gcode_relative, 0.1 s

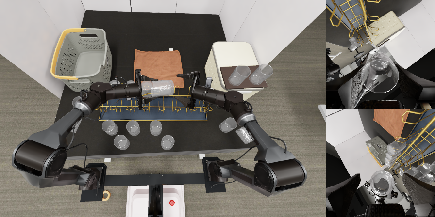R 339 -113 303, 52 78 -36, -59 3 -80, 98. L 328 -7 311, 24 -93 -29, 82 3 58, 65. Camera 0 0 850, 40 -6 -92, -5 -100 4

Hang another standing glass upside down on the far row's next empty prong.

T1 G91 G1 X-1.0 Y10.8 Z1.0 A0.3 B0.1 C0.0 S98.4
T2 G91 G1 X0.0 Y0.0 Z0.0 A0.0 B0.0 C0.0 S54.3
